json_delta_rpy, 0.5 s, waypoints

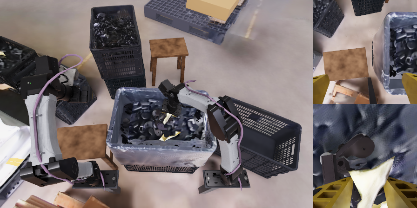R 339 -51 594, 11 11 -99, -28 -95 -13, 39. L 278 352 858, 47 -2 -88, -1 -100 2, 94. Camera -137 22 1464, 52 0 -85, 0 -100 0

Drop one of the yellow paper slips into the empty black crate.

{"right": {"position": {"x": 4.9, "y": -35.5, "z": 58.7}, "rotation": {"roll": 0.6, "pitch": -0.8, "yaw": 0.0}, "grip": 0.35}}
